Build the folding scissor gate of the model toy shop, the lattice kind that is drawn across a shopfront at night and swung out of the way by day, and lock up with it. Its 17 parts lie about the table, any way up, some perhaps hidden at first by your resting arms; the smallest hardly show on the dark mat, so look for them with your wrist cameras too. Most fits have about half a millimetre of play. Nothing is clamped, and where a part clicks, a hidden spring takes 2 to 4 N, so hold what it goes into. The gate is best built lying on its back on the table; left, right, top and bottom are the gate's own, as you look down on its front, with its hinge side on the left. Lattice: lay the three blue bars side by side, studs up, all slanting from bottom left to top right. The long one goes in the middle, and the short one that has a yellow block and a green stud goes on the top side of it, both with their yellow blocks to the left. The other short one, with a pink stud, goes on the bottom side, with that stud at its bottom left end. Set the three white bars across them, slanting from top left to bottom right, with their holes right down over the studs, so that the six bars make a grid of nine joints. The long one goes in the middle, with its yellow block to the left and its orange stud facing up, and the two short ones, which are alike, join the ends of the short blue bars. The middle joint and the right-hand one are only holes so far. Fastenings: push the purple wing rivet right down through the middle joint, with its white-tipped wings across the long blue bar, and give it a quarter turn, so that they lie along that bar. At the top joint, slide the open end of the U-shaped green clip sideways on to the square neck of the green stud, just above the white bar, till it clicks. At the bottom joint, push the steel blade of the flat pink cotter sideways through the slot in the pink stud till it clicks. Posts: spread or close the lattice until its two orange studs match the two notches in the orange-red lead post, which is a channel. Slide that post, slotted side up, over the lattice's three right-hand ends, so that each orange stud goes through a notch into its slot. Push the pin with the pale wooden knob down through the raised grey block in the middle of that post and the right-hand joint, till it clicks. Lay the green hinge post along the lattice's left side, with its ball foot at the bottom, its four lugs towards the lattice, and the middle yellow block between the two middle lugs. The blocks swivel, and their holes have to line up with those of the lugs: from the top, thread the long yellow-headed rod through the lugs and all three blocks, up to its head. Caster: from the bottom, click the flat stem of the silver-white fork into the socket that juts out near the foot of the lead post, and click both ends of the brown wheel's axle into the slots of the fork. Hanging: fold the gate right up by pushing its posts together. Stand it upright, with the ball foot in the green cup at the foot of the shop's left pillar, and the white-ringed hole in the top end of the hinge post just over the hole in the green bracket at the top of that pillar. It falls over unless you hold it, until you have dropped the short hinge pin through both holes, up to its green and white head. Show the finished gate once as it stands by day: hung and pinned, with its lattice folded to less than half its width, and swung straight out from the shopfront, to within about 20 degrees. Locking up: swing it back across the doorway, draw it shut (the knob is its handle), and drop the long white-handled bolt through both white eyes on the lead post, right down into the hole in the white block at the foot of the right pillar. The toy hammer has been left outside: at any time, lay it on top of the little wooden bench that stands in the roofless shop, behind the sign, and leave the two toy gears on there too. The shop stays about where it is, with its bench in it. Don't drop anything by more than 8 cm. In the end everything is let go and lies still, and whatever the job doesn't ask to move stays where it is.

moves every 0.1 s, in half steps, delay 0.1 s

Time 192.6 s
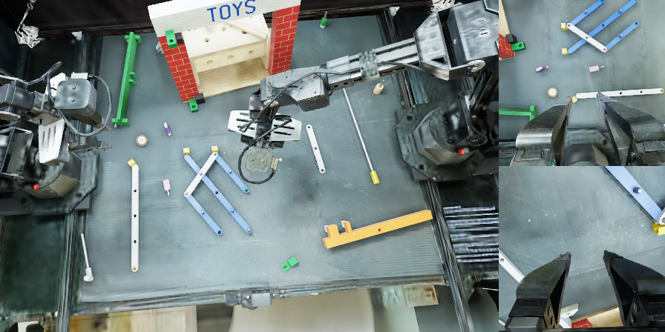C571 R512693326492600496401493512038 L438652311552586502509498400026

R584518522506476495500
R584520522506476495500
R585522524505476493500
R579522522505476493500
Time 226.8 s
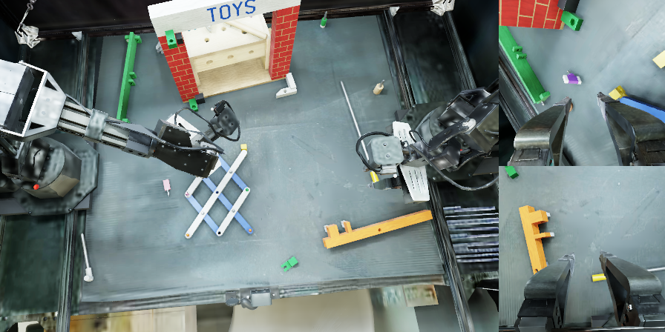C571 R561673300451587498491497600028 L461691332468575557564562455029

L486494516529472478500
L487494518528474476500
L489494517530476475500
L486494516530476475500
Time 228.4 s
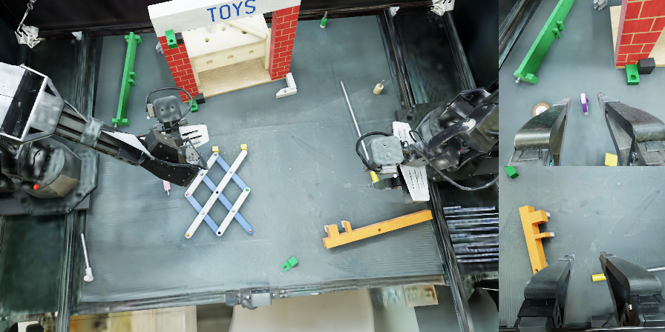C571 R561673300451587498491497600028 L452690344466553578593507536029

L495510507510498493500
L495512507508498494500
L493514508509498495500
L493512508509498495500
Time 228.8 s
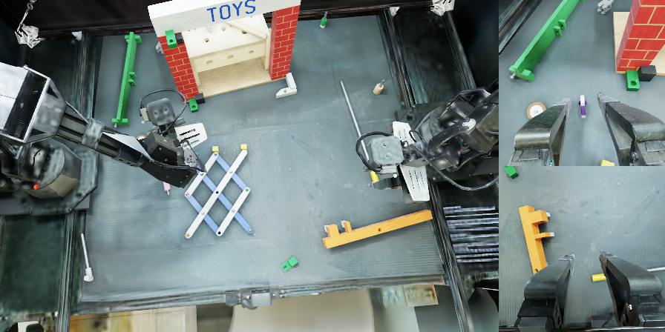C571 R561673300451587498491497600028 L451692345467552579592500539029

L496508505506500499500
L497504504
hold
L499498503
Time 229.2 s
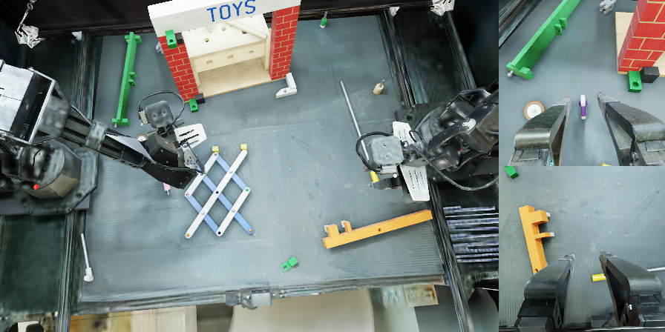C571 R561673300451587498491497600028 L451693345467552579592498540029

L499498503
L499498503
L497498504
L496498502
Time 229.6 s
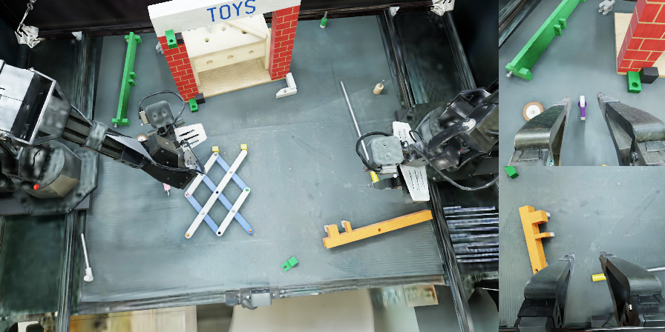C571 R561673300451587498491497600028 L451693345467551580592498539029

hold
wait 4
L500512500
L499524498
L499524498
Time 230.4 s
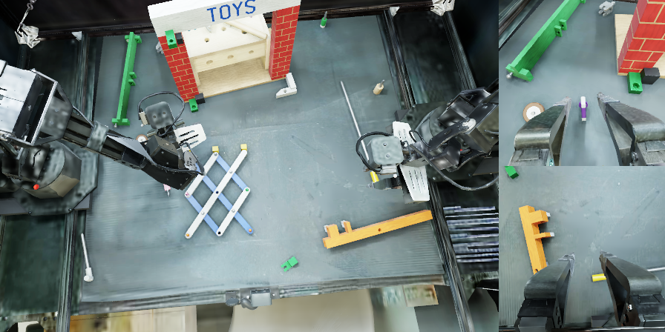C571 R561673300451587498491497600028 L450694345467550580592498539029

L501522497
L502520499
L501518497
L501518497
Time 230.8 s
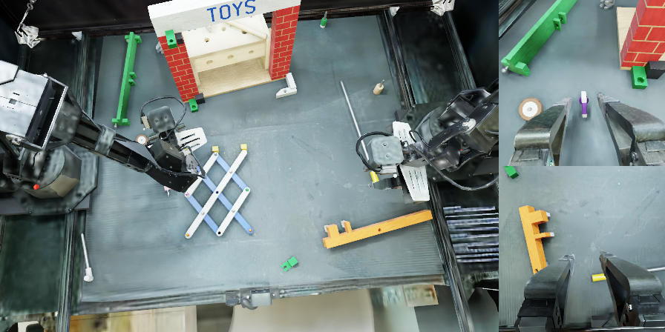C571 R561673300451587498491497600028 L450697345467550580592498539029

L500518500
L500518500
L500512500
L500508500
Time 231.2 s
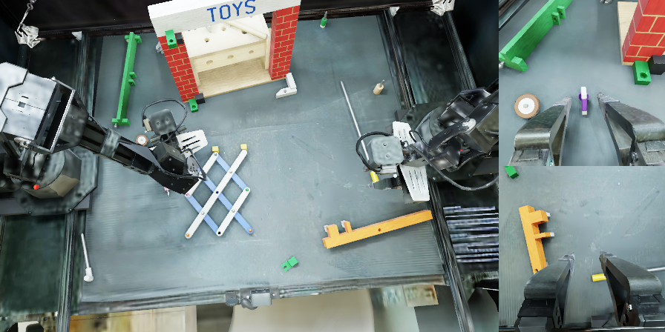C571 R561673300451587498491497600028 L451700345467550580592498539029

hold
hold
hold
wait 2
L500500500500500500471
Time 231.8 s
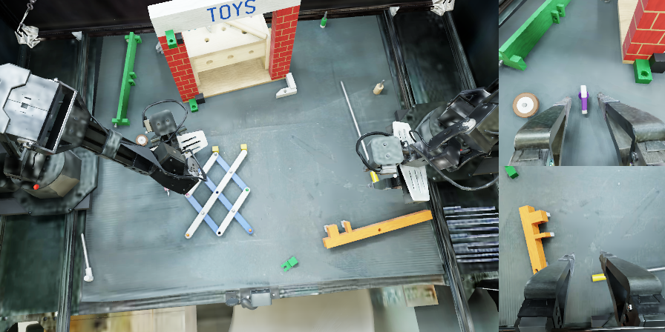C571 R561673300451587498491497600028 L451701345467550580592498539029

L500500500500500500471
L500500500500500500484
L500500500500500500495
L500500500500500500495
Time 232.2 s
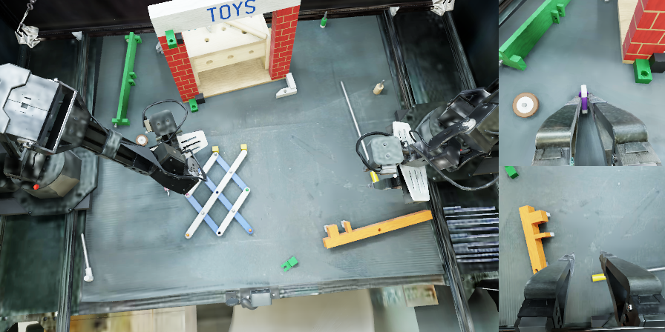C571 R561673300451587498491497600028 L451701345467550580592498539005

L500500500500500500495
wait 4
R471508506491500505514 L500486500
R443516512485498510514 L500472500
R424522519481500512508 L500458500
R444518514486502507500 L502464499
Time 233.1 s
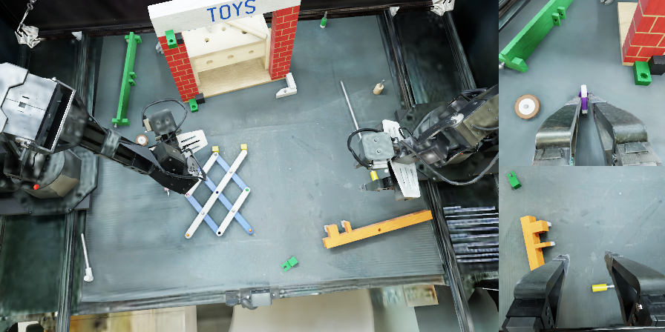C571 R553675302447584491489503599041 L450698345467549580592499539005

R445518511489498513513 L505466493494500501495
R437520508490494519513 L509462486488502504495
R424522515489494522508 L514458484485504506495
R445516511492498515500 L518466486488502502495
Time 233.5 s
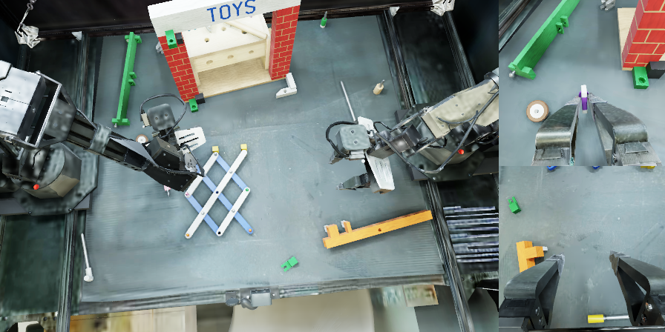C571 R542679303440578485485508599053 L450693344465552578593505538005

R443514512494498519507 L522476482483504502495
R437518508500494525507 L526484477478506505495
R425520517501494529500 L531486473474508507495
R422520518506494533500 L533486469470510507495
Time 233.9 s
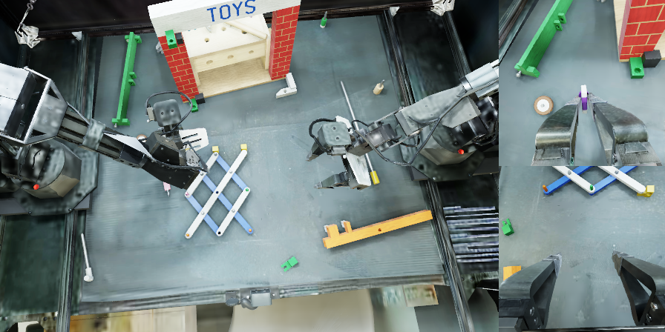C571 R530682306431570482481507598060 L453692340465558573593515533005

R421518517511496535500 L535486468469510505495
R433512515509500529500 L534486473472508503495
R458500511502504517500 L537484472470512502495
R478490505498502510500 L541484465466516504495
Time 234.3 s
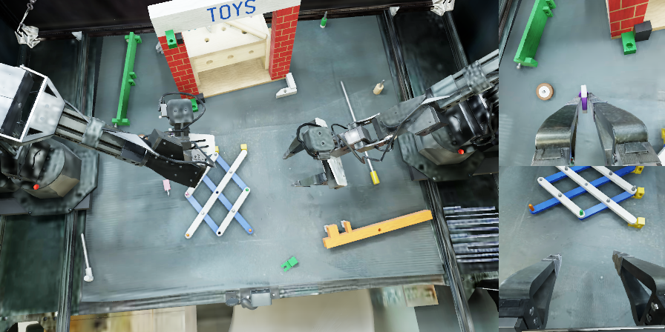C571 R520686308422560484478498598060 L457692334466568565594527521005

R488488499 L544482463461518502495
R493488499 L545482461460518501495
R493488499 L546480462462520500495
R493488499 L548480462461522498495
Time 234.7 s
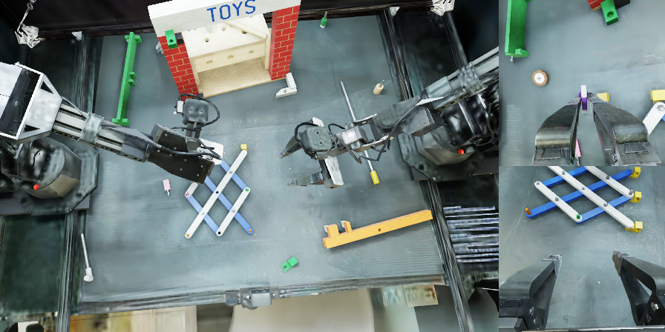C571 R519686308421559484478497597060 L462692326469579552593536502005

R493488499 L548480462461524495495
R496492500 L549478461462524493495
R498492501 L548478462464526492495
R498496501 L550476462463528490495
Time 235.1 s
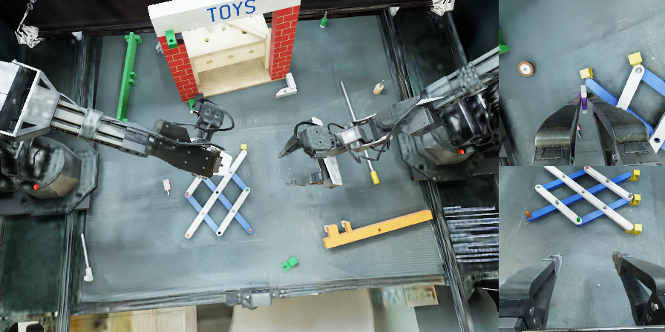C571 R519685308420558484478498598060 L468692318474589538590536478005

L550476462464528487495
L550476462465528485495
L551474464467530484495
L553472463467530481495
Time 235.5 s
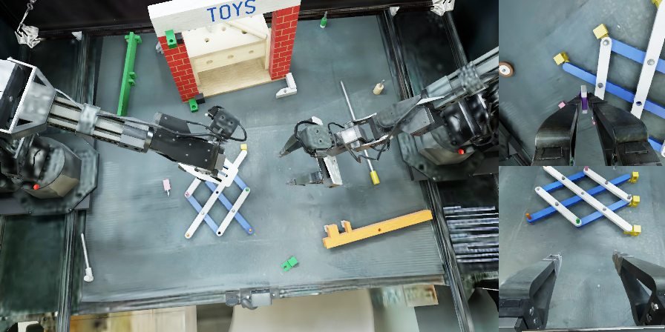C571 R519685308420558484478498598060 L473692310482596523584527454005

L552472461469530480495
L552470461470532477495
L553472463472532476495
L550474467473532474495
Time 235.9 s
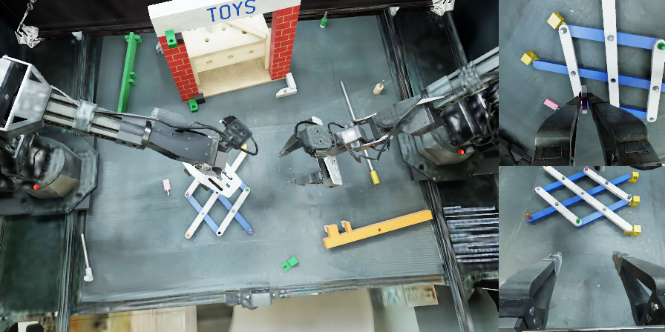C571 R519685308420558484478498598060 L479691302492599509573512433005

L541474479482518478495
L532484488489508483495
L523496492494504488495
L520502494494506489495
